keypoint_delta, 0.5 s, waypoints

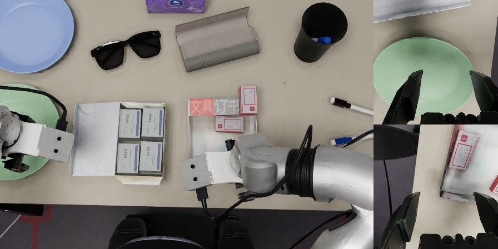R 92 825 115, 0 100 0, -21 1 98, 65. L -278 826 160, 0 100 -1, -19 -1 -98, 57. Camera 905, 0 97 24, 100 0 0

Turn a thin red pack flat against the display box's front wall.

R485500506547501523451501478 L500500500501500504499500495
